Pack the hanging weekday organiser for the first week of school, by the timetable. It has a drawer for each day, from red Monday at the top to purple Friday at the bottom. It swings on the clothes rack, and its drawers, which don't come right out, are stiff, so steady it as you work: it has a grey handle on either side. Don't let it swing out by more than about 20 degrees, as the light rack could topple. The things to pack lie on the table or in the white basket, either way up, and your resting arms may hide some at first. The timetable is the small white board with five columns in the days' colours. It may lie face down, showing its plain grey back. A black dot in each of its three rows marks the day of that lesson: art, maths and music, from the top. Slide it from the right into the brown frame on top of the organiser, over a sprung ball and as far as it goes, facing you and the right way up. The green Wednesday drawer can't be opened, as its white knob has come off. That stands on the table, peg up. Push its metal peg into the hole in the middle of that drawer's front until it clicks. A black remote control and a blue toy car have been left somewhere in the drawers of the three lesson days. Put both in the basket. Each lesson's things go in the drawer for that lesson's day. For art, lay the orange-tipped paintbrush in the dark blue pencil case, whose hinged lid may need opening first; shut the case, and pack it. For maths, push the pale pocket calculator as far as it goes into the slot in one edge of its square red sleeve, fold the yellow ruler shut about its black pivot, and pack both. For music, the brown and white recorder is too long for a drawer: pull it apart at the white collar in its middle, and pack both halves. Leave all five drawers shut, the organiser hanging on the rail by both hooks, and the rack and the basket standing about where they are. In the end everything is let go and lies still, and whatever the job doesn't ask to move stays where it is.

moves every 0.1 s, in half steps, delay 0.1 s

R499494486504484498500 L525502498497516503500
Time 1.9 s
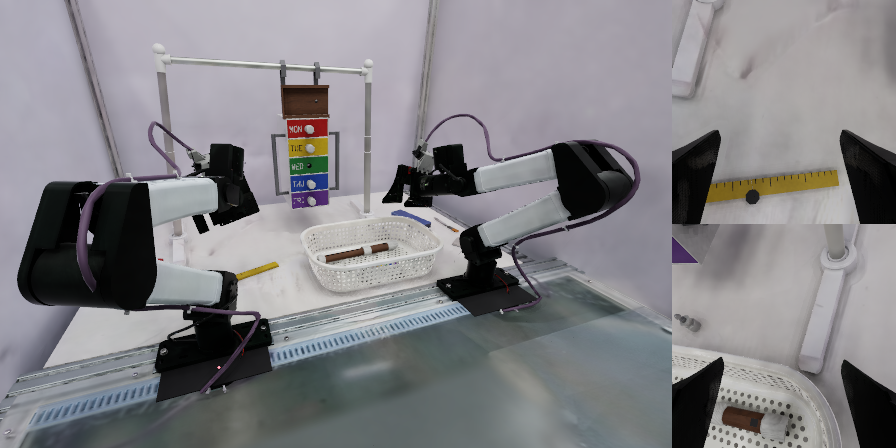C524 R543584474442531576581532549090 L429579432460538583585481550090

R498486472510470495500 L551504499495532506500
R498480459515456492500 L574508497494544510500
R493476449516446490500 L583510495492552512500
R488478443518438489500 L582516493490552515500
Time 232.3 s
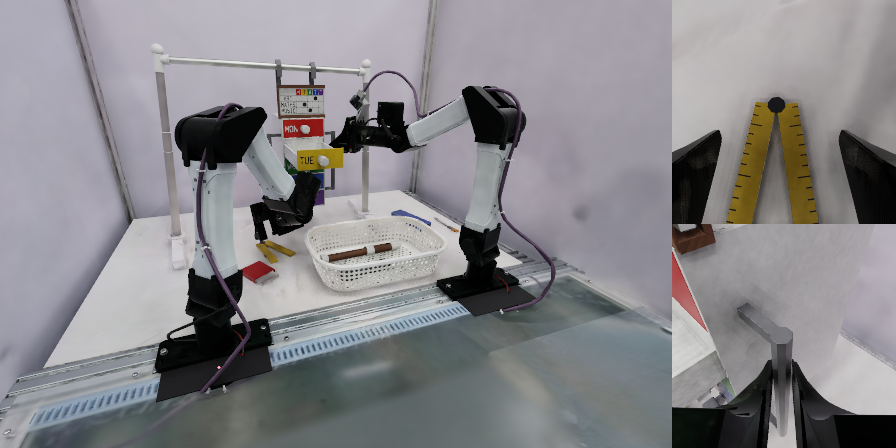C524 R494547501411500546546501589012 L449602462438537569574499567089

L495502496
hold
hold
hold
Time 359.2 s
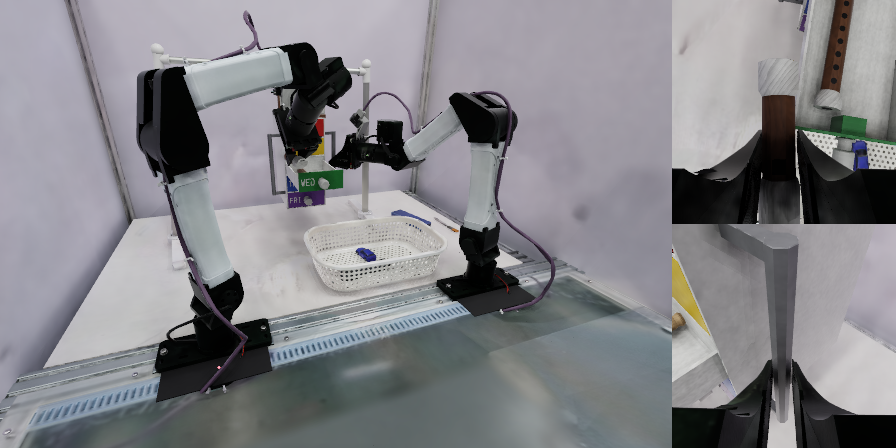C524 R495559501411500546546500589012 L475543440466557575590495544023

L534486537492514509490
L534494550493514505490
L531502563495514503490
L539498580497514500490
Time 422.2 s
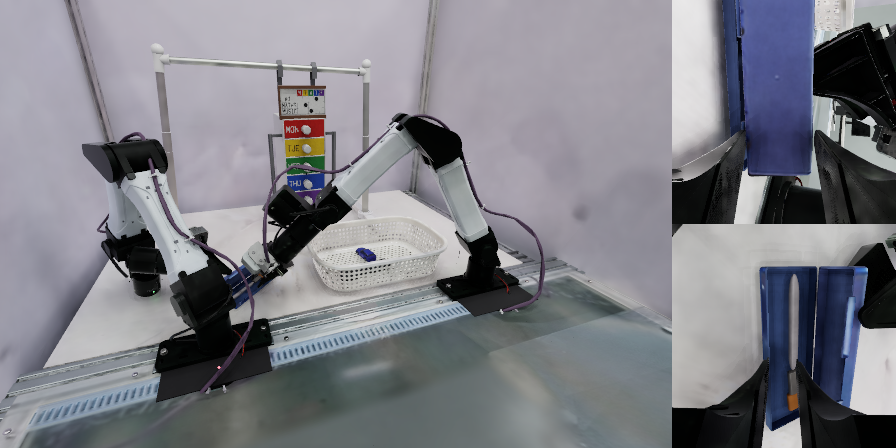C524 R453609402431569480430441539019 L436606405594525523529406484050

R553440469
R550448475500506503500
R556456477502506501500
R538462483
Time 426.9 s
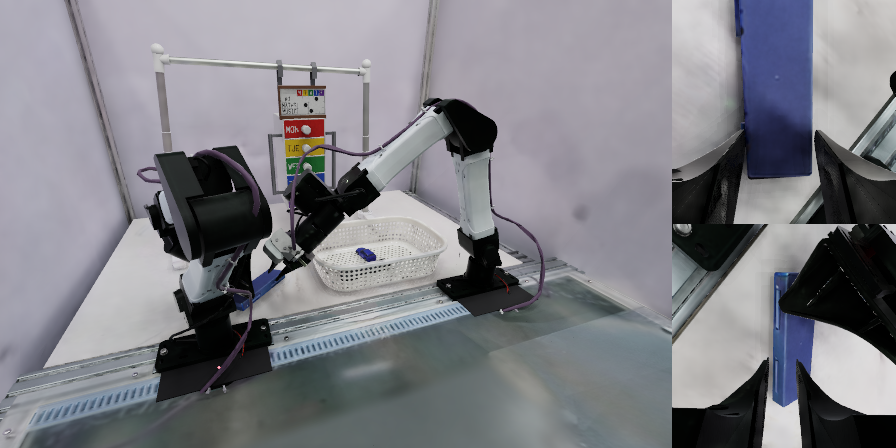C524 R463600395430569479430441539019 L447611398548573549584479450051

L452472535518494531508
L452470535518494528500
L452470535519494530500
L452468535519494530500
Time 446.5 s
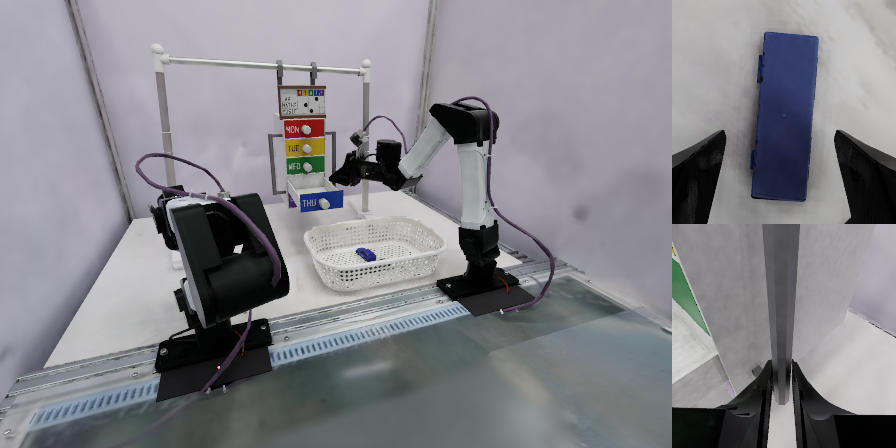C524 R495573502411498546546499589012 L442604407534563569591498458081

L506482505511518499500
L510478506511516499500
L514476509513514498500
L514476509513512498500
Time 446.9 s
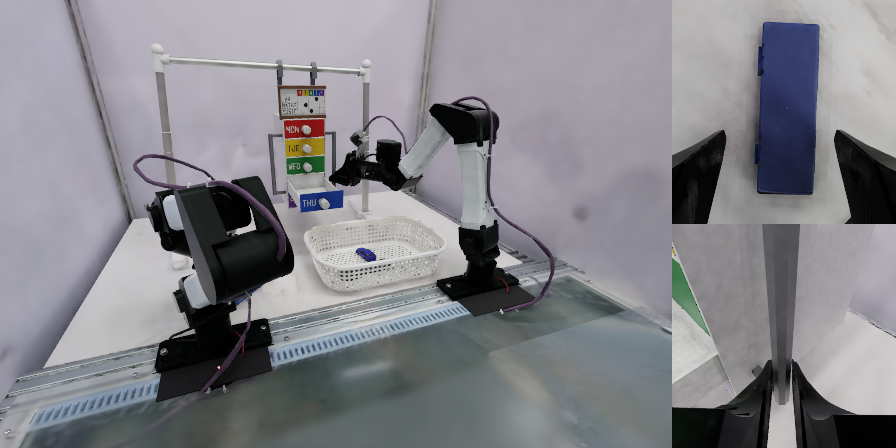C524 R495573502411498546546499589012 L441605406536565567589498454081

L512476510512510495500
L511476512512508495500
L512478510511506496500
L509486508508506496500
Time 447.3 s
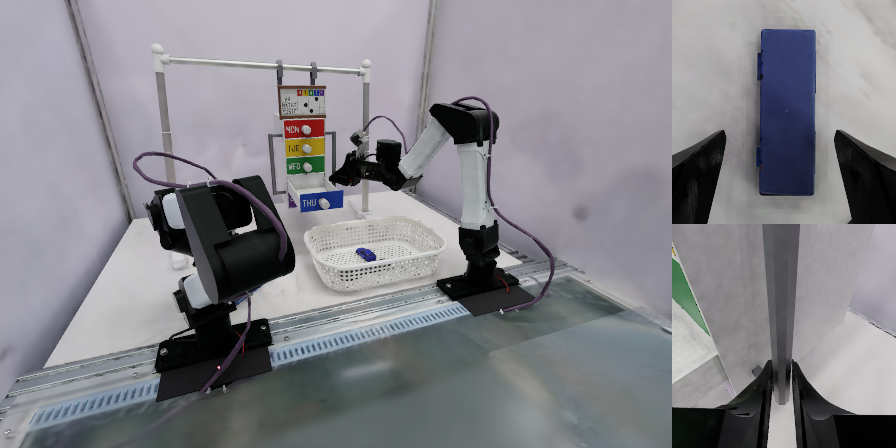C524 R495573502411498546546499589012 L441603407538562569588499452081

L507492504504504498500
L504498501
hold
hold
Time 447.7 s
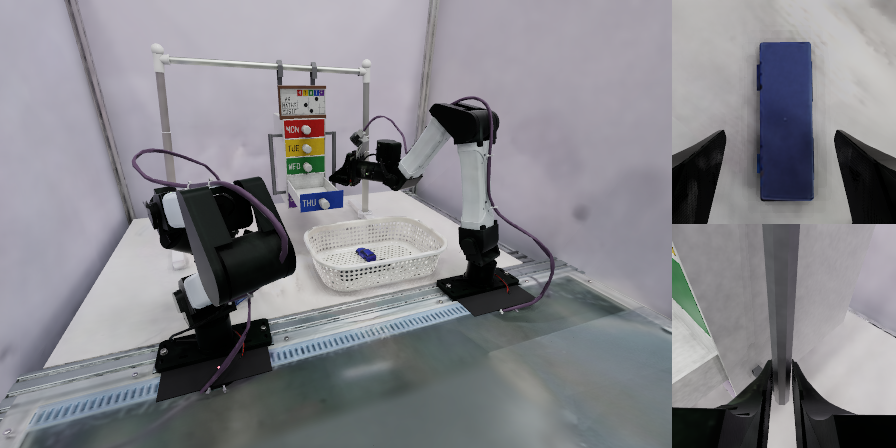C524 R495573502411498546546499589012 L442601408540560570587500451081

hold
L501520498
L504534498
L504536498
L503544497
L497540500
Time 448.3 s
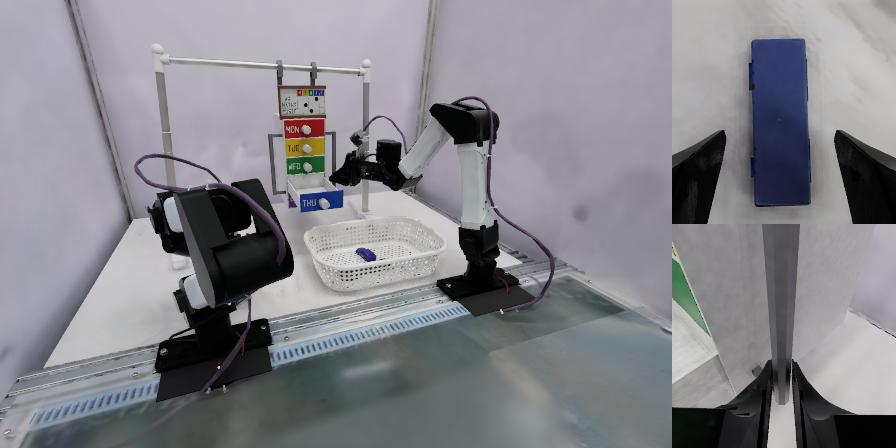C524 R495573502411498546546499589012 L443604407541560569586499449081

L494542500
L494534500
L494530500
L494528500
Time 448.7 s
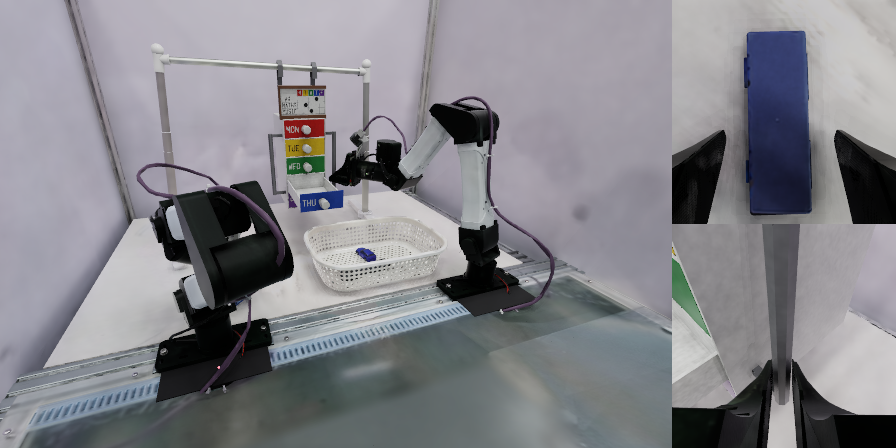C524 R495573502411498546546499589012 L443608408541559569586500449081

L496532499
L496534499
L496534499
L496528499
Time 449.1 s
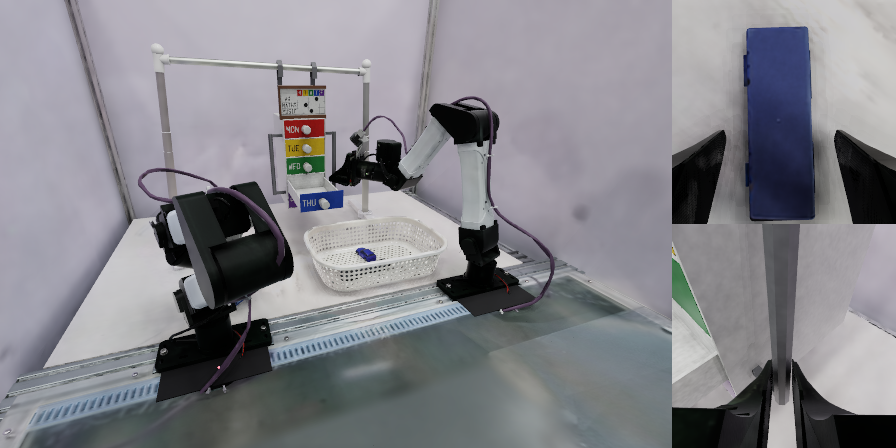C524 R495573502411498546546499589012 L443610408541559569586501449081

L496522499
L496518499
L497518497
L498518496
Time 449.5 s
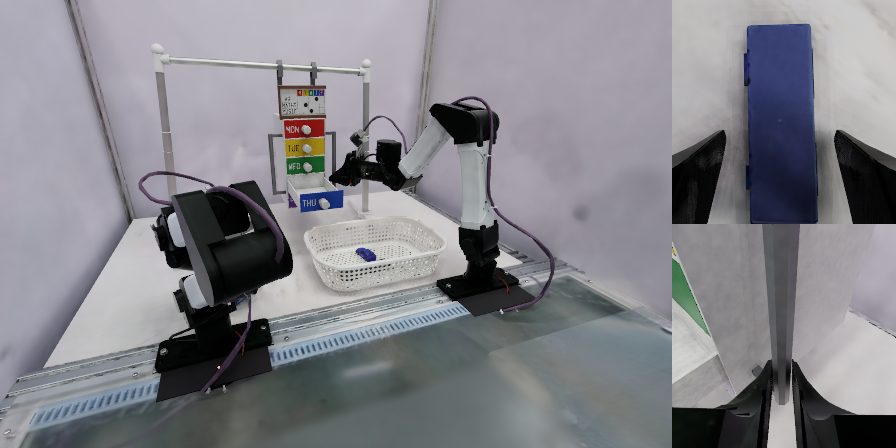C524 R495573502411498546546499589012 L443611408540559570586501449081

L498518496
L500516497
L498510499
L496504499
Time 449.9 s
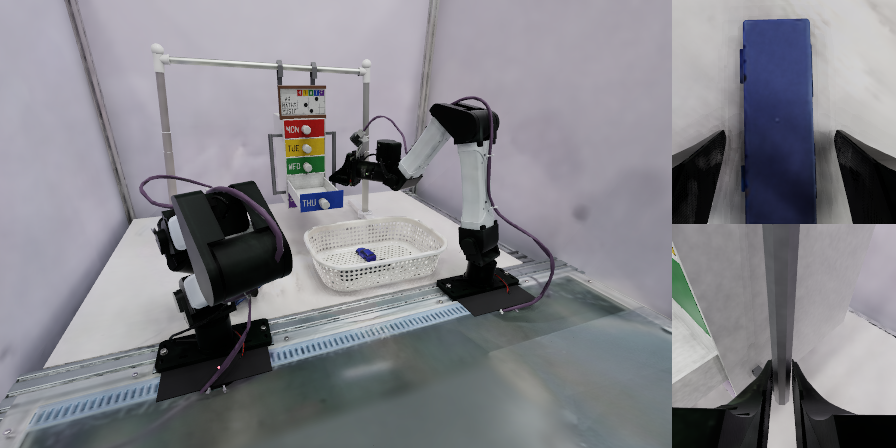C524 R495573502411498546546499589012 L444613407541559570586500450081

L494502500
L496502499
hold
hold
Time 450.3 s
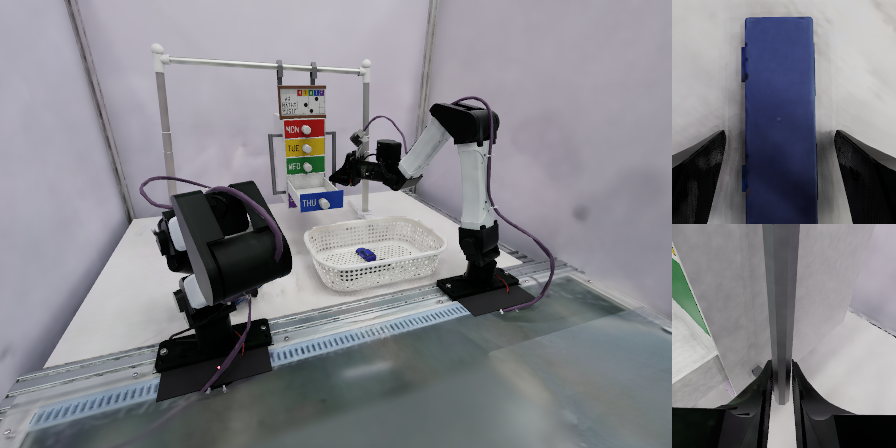C524 R495573502411498546546499589012 L443613408540560570587500450081

hold
hold
hold
L500498500501502498460
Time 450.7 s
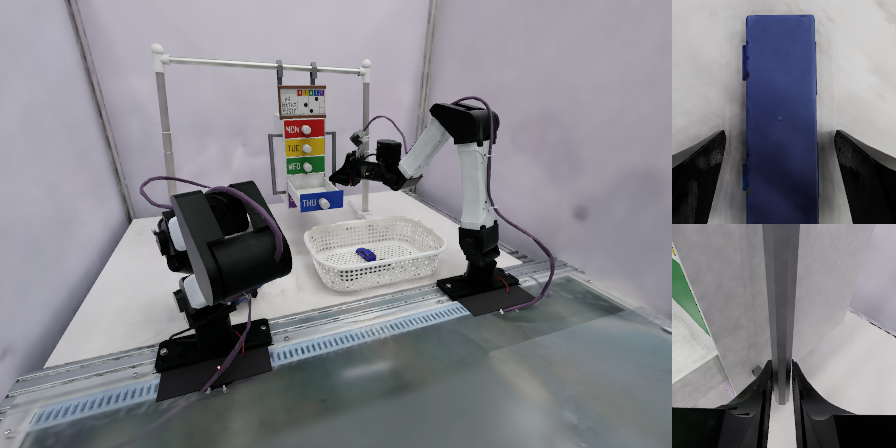C524 R495573502411498546546499589012 L443613407539560570587500451081

L500498500501502498460
L503498500500502497460
L502496501501502498460
L502498501501500498460
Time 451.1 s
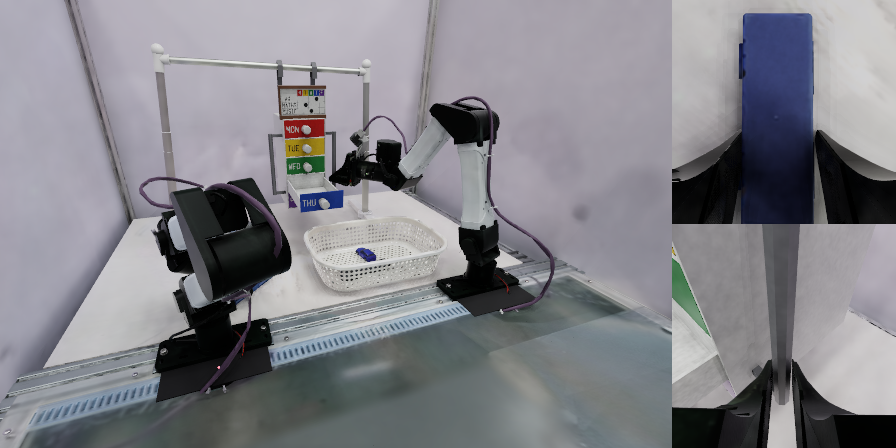C524 R495573502411498546546499589012 L443613407540560569587499450052

L502498501501502498460
L502466501
L502434501
L510398516500492500490
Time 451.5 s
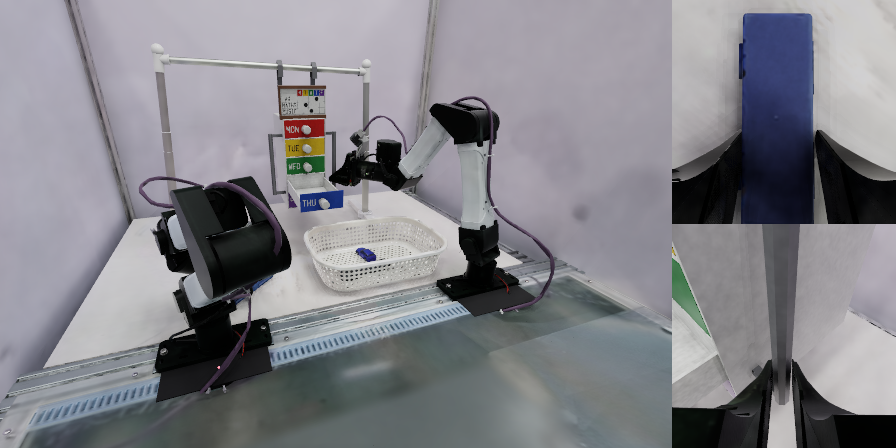C524 R495573502411498546546499589012 L443611407541561568587498450052

L517380530500484500490
L534374547496472499490
L533378557490454494490
L526378572486438491490
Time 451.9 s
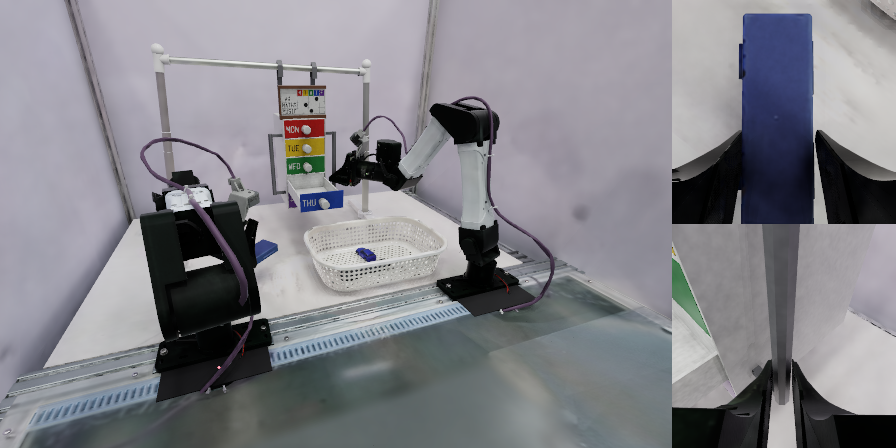C524 R495573502411498546546499589012 L450592412541561568585502448052

L510370587491426495490
L501360601500420497490
L499352604506418500490
L508356601508420499490
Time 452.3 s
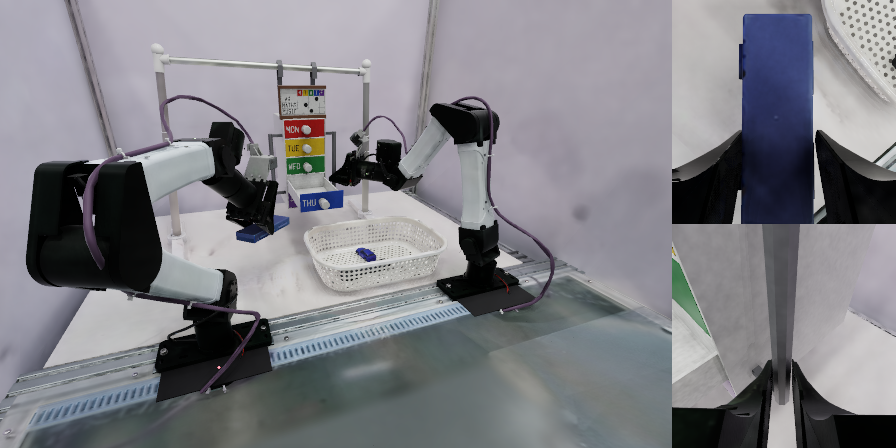C524 R495573502411498546546499589012 L457576424525568568594498467052

L516362595508422499490
L525392584507430498490
L527424573506436500490
L529446561506440500490
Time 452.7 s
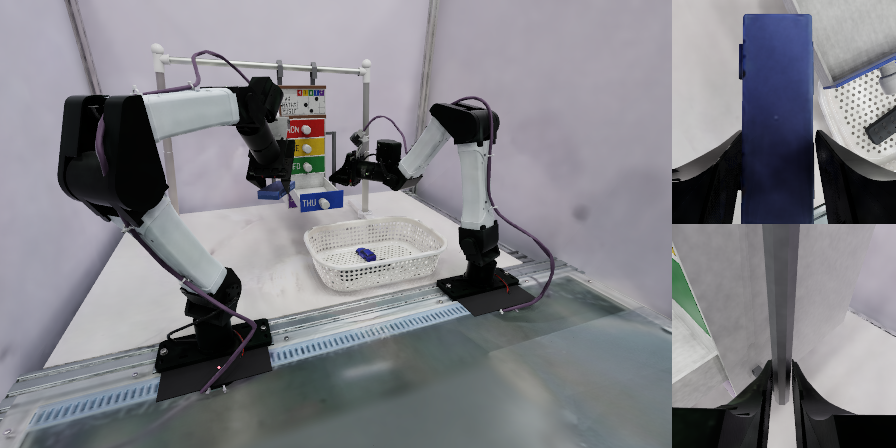C524 R495573502411498546546499589012 L465559438507569572600499491052

L515458541507452501490
L523464543508456499490
L529470546511460499490
L543472555511460499490
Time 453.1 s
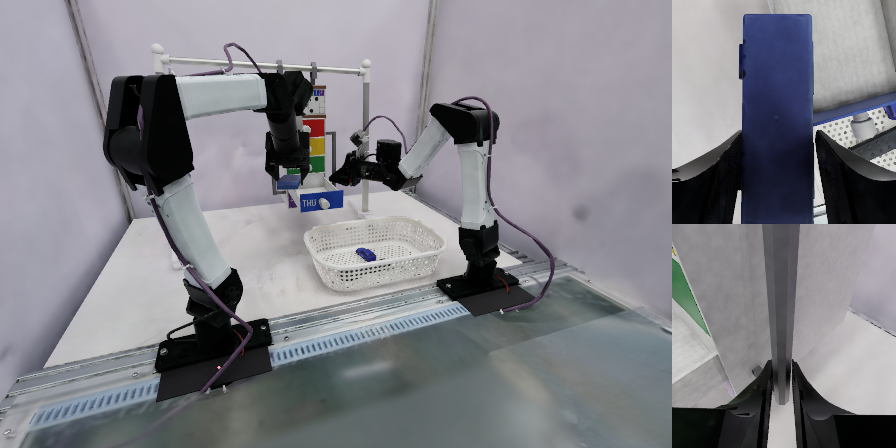C524 R495573502411498546546499589012 L471558444495572569600500507052

L539476546513466500490
L532478540513468500490
L520472532513470500490
L520468532516472500490
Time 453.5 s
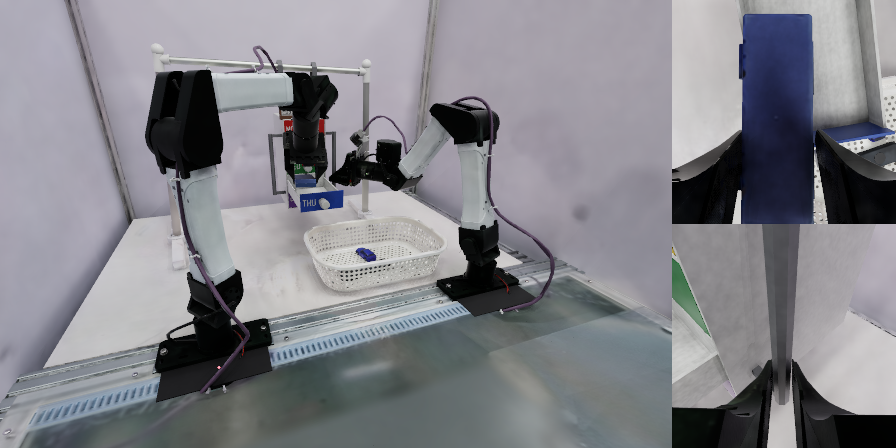C524 R495573502411498546546499589012 L480559451489573567599501516052

L517472530516476500490
L510476522514478502490
L504476519513480503490
L504472519514482502490
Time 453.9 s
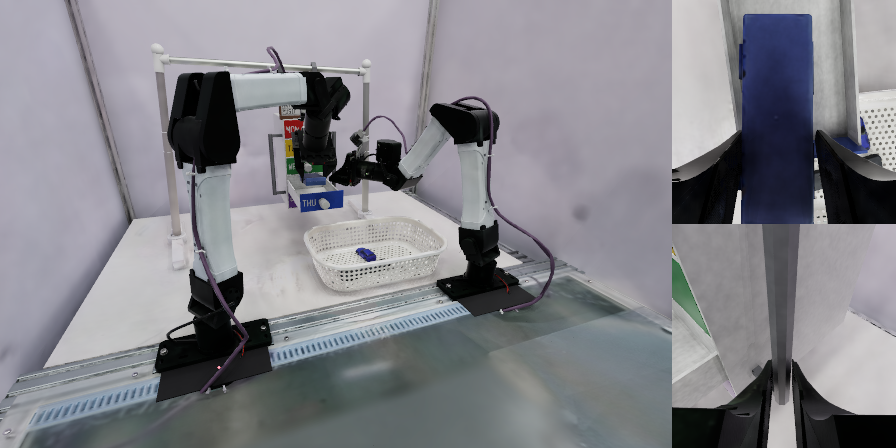C524 R495573502411498546546499589012 L484560454485573566598501521052

L504472519514484502490
L504472517514484502490
L504472517513484503490
L501472514515486504490
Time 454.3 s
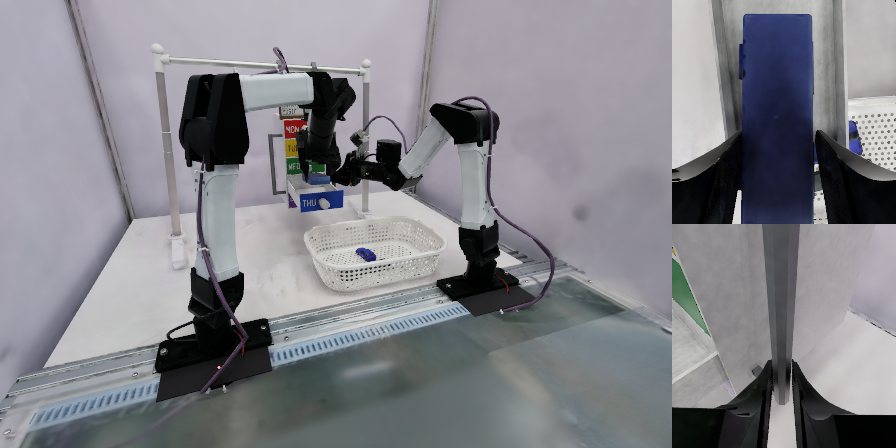C524 R495573502411498546546499589012 L487560456484574566597500524052

L495472512515486504490
L491474508515488504490
L489470509516488503490
L489470509516490503490
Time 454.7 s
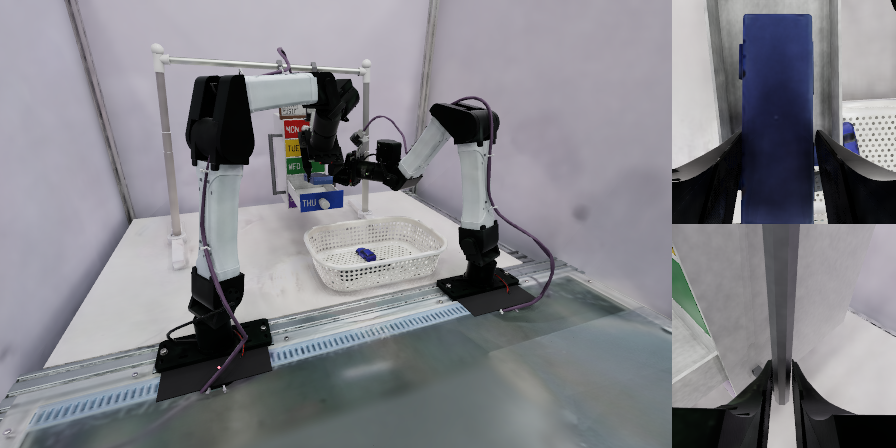C524 R495573502411498546546499589012 L487560456482574565597501525052

L491470511516490503490
L491472508514490502490
L492476506512492502490
L493484505509494502490
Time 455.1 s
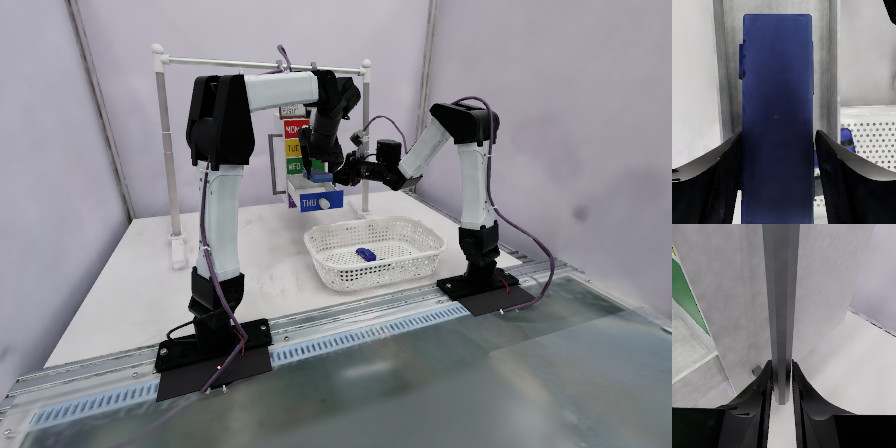C524 R495573502411498546546499589012 L487558457480571568596501528052

L493490502
L496494502
L498496499
hold
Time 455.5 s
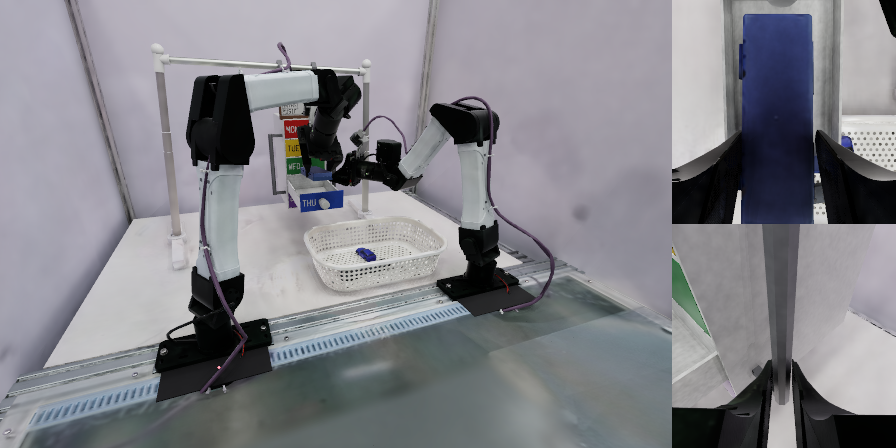C524 R495573502411498546546499589012 L486557457477569569595501530052

hold
L503508503500500497490
L506518505498500496490
L504532508
L504548511
L498546521
L494528535
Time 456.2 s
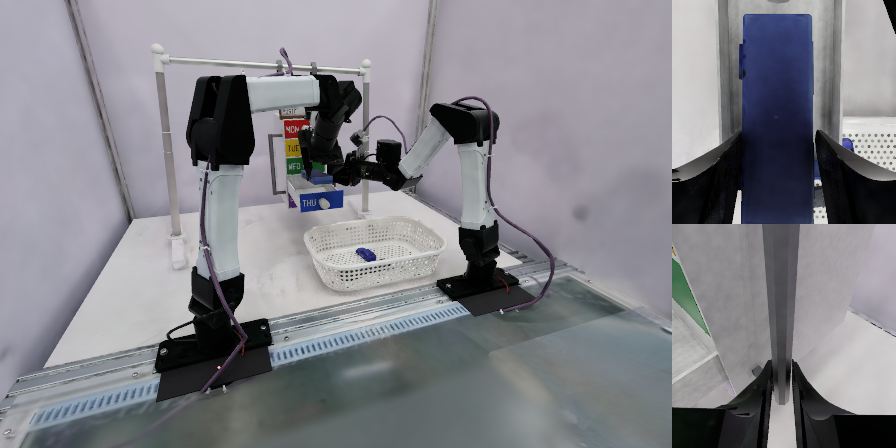C524 R495573502411498546546499589012 L486561458477569568595502530052

L492516546502500494490
L491520550
L500536540504504498490
L500546540510504501490
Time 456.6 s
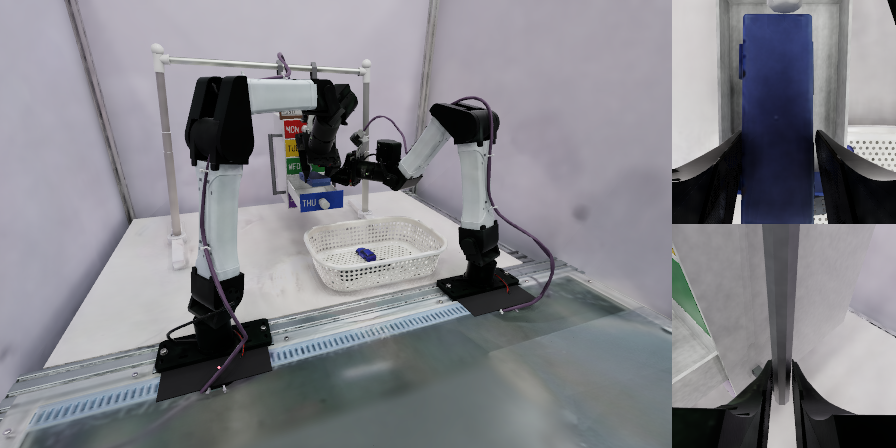C524 R495573502411498546546499589012 L485561461478569569595500531052

L500556537514502502490
L500550521513502506490
L501528517516502503490
L503504515516502500490
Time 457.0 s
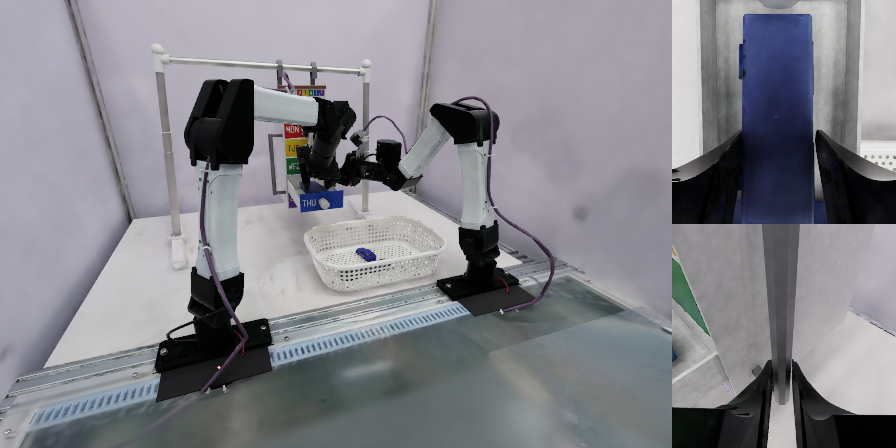C524 R495573502411498546546499589012 L484572464476567571595501532052

L501498511516502500490
L501498508513504500490
L500508503512504502490
L500514503510504503490
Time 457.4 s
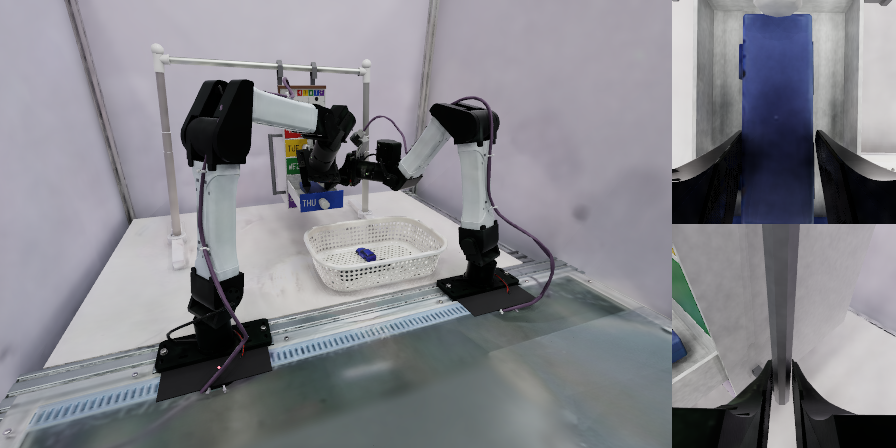C524 R495573502411498546546499589012 L484572465476563574595499532052

L502514504509504505490
L502506504507504504490
L502500504506502502490
hold
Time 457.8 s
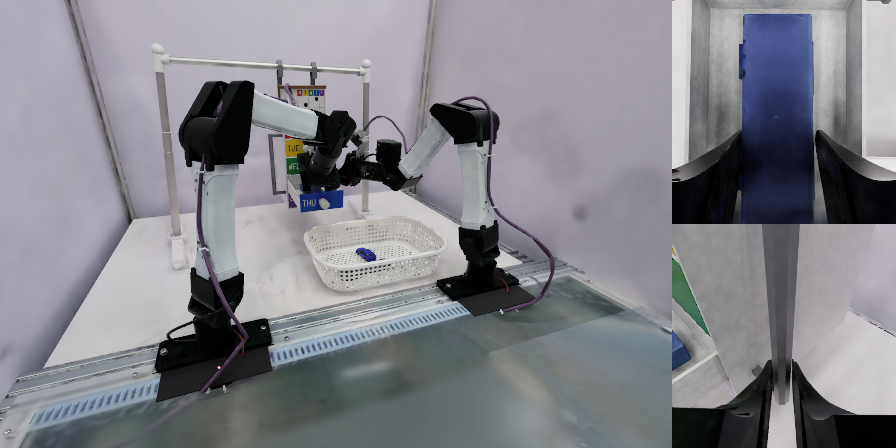C524 R495573502411498546546499589012 L485574465475560576595499532052

hold
hold
hold
hold
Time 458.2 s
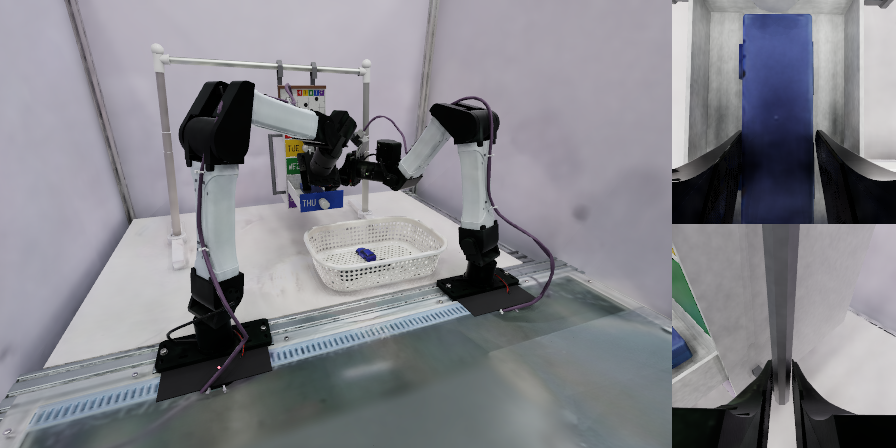C524 R495573502411498546546499589012 L485574466475559577595499532052

hold
hold
hold
hold
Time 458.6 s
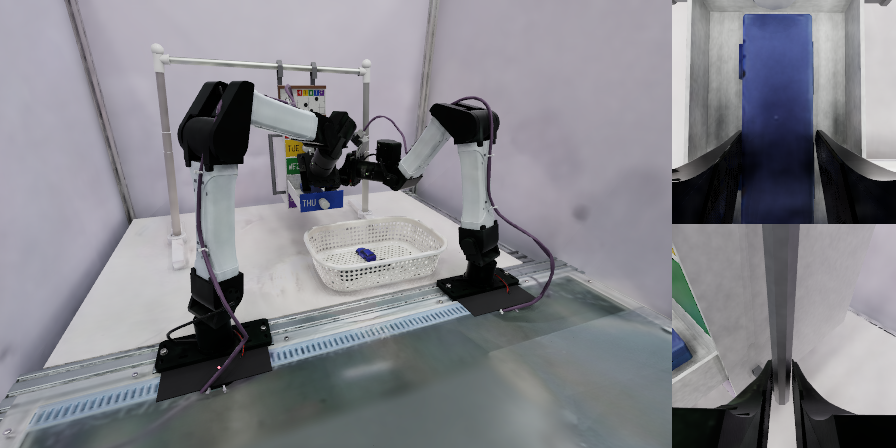C524 R495573502411498546546499589012 L485574465476559577595499531052

hold
hold
hold
L498502499500500500515
L498502499498500499515
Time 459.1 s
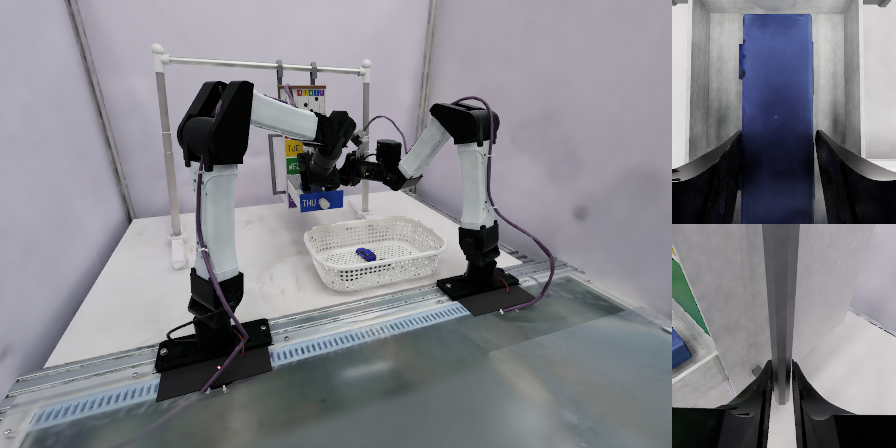C524 R495573502411498546546499589012 L484574465476559577595499531052

L500500500500500500514
hold
hold
hold
